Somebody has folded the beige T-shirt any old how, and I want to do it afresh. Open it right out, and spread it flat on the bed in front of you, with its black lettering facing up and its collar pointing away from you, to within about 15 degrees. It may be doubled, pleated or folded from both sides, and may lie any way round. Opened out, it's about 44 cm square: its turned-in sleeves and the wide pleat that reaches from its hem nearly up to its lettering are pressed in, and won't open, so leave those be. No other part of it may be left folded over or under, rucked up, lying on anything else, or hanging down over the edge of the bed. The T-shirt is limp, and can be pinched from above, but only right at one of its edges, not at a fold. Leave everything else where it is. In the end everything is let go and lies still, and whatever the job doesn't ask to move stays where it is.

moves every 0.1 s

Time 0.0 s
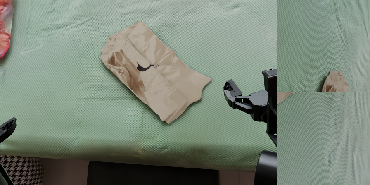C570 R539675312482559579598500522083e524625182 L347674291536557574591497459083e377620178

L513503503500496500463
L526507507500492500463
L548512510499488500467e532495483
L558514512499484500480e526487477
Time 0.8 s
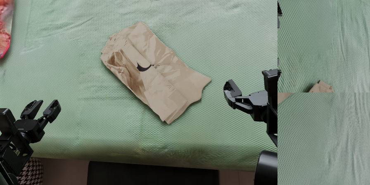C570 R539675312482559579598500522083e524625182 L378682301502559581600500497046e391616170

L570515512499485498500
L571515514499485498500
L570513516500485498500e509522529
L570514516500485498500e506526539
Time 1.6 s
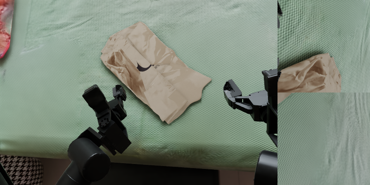C570 R539675312482559579598500522083e524625182 L430698310463567564587500549046e401633202

L551514518489489493500
L545513517487491491500
L537511514488492491500
L531508514491493492500
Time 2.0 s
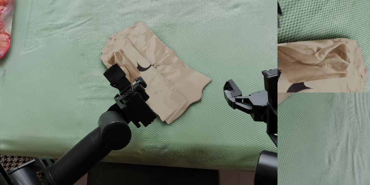C570 R539675312482559579598500522083e524625182 L446705314465582544578500562046e404634230

L523506510493495494500
L517503509495497496500
L509501505
L503499504
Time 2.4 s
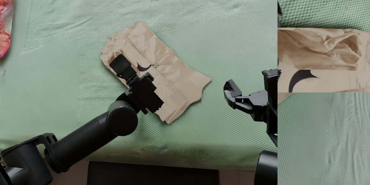C570 R539675312482559579598500522083e524625182 L452706316468587538575500566046e405632242

hold
hold
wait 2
L501502500
L500504500
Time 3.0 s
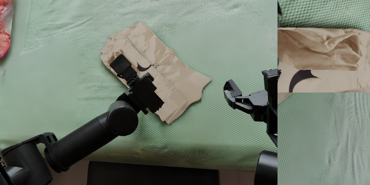C570 R539675312482559579598500522083e524625182 L452706316468587538576500566046e405632243

L500505500
L500504500
L501504500
L501505500
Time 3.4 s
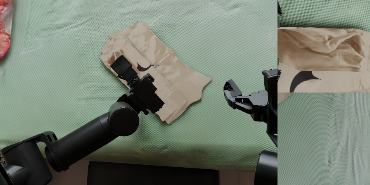C570 R539675312482559579598500522083e524625182 L452709316468587538576500566046e405631243

L500505500
L500505500
L501506500
L500506500
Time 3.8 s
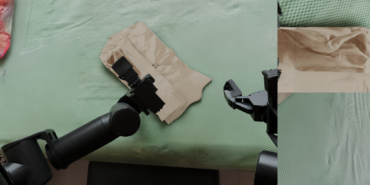C570 R539675312482559579598500522083e524625182 L452711317468587538575499566046e405631245

L500500500
L500500500
hold
hold
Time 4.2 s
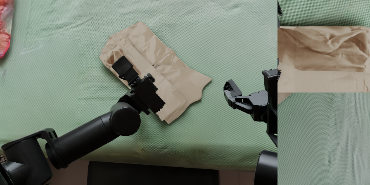C570 R539675312482559579598500522083e524625182 L452710317468587538576499566046e405631245

hold
L500500499500500500460
L500499499500500500460
L499500499499500501463
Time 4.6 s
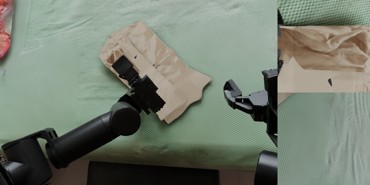C570 R539675312482559579598500522083e524625182 L452710317468587538575499566015e405631245

L498502498499500501481
L499503498500500500491
L499502498500500500491
L498502498499500500491
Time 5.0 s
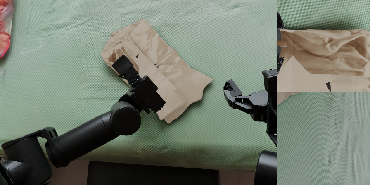C570 R539675312482559579598500522083e524625182 L452710317468587538575499566010e405631246

L498502498
L498502498
L498502498
L498502498
L498502498
L499489500500505500491
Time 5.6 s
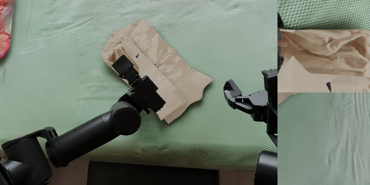C570 R539675312482559579598500522083e524625182 L452709317468587538576500565010e404630246

L500477502499510501491
L502469507500516500492
L504466512501521499492
L501465512501522500492
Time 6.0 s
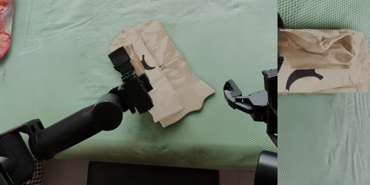C570 R539675312482559579598500522083e524625182 L453698319478587544590501544010e392629250

L501464511501522500492
L500461509501523500492
L498460509501523500492
L494451509502521499492
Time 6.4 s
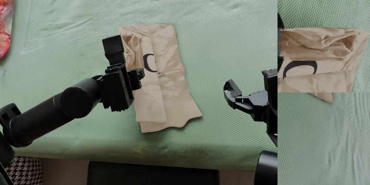C570 R539675312482559579598500522083e524625182 L454683321494588548599501512009e379623257

L491441510502519499492
L483437510502513500492
L478435510502508500492
L473448508502503500492
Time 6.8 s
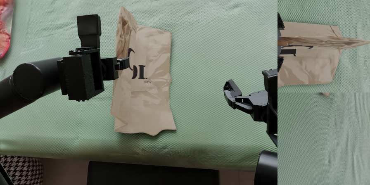C570 R539675312482559579598500522083e524625182 L447660323503588548600499495009e365611267

L468460508
L470478504
L473487504
L485493502
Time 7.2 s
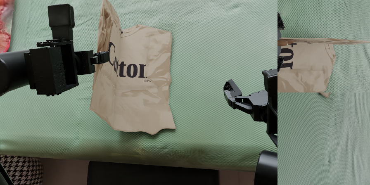C570 R539675312482559579598500522083e524625182 L437652324502587549600500495009e354601269

L495495502e493492501
L500497501e497494502
L499498501
hold
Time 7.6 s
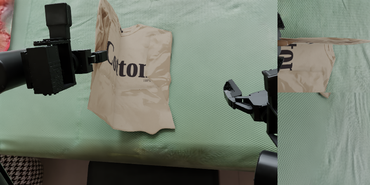C570 R539675312482559579598500522083e524625182 L436651324502587549600500495009e353599269

hold
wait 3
L485501502
L472502503
L453508504
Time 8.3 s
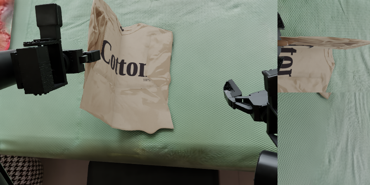C570 R539675312482559579598500522083e524625182 L429652325503586550600500494009e346596265

L445513503
L439521504
L442526504
L445535502
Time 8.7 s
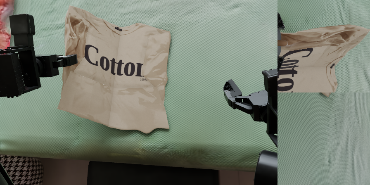C570 R539675312482559579598500522083e524625182 L407660328504586551600499494009e333588253

L447540502
L452547500
L456551499
L464556498
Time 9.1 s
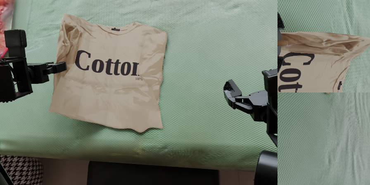C570 R539675312482559579598500522083e524625182 L391675329504586551600499494009e329586246

L468558497
L477555496
L484551496e510523496
L492542496e511523497
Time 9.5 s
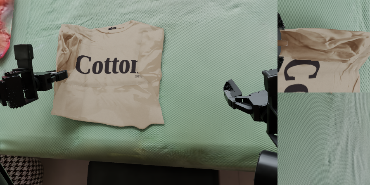C570 R539675312482559579598500522083e524625182 L379697330502586551600501494009e332593245

L497535495
L499526497
L500521497
L501513496
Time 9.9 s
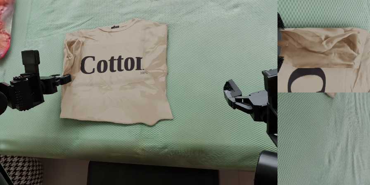C570 R539675312482559579598500522083e524625182 L378706330502586550600501495009e335597245

L502506496
L501503497
L501503497
L501503497
L501503497
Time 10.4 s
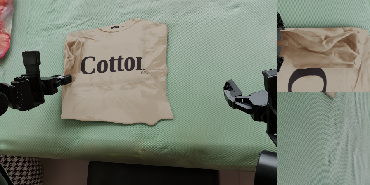C570 R539675312482559579598500522083e524625182 L378707330502586550600500495009e335598245

L501503498
L501502498
hold
hold
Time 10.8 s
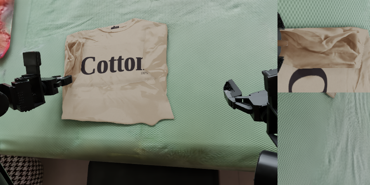C570 R539675312482559579598500522083e524625182 L378707329502587550600500495009e335598245

hold
hold
L501500500500501499533
L501500500500501499533
L498500500500500500528
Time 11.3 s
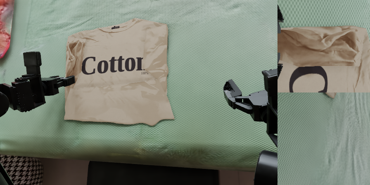C570 R539675312482559579598500522083e524625182 L379707329504587550600499494034e335598245

L497500500500500501512
L498500500
hold
hold
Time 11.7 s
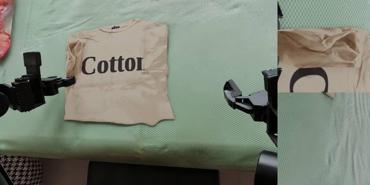C570 R539675312482559579598500522083e524625182 L379707329503587550600500494041e335598245

hold
L498488500
L496476500
L487463499503499499500
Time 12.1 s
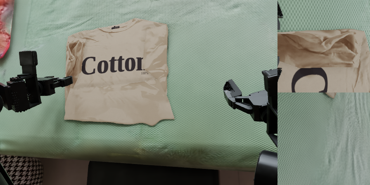C570 R539675312482559579598500522083e524625182 L377701328503587550600500494041e332593243

L480457496505499499500
L469462489506500499500
L465467485507500499500
L458470483507500500500
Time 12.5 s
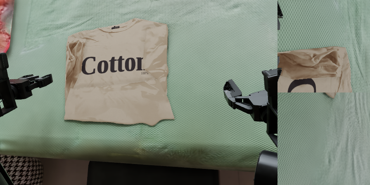C570 R539675312482559579598500522083e524625182 L365686324505581558600499494041e324578234

L460471482507500500500
L467479484505499501500
L477486487503500500500
L491493493
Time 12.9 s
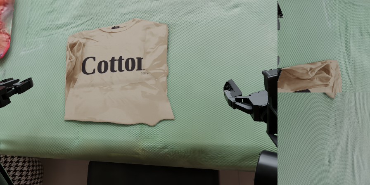C570 R539675312482559579598500522083e524625182 L354678320505577564600499494041e320566227

L495498497
L502500499
hold
hold
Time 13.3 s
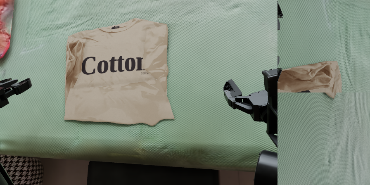C570 R539675312482559579598500522083e524625182 L353677319505577564600499494041e320565227

hold
hold
hold
hold
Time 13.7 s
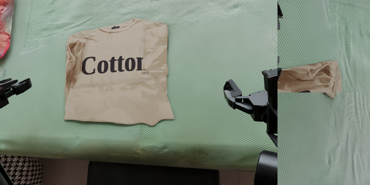C570 R539675312482559579598500522083e524625182 L353677319505577564600499494041e320565227

hold
hold
hold
hold
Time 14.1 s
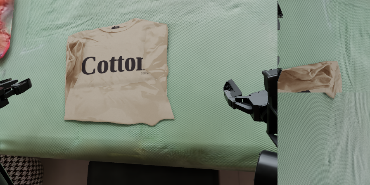C570 R539675312482559579598500522083e524625182 L353677319505577564600499494041e320565227

hold
hold
hold
hold
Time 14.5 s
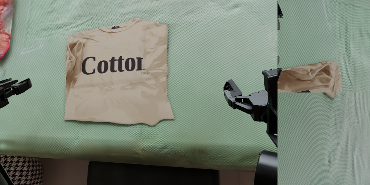C570 R539675312482559579598500522083e524625182 L353677319505577564600499494041e320565227

done
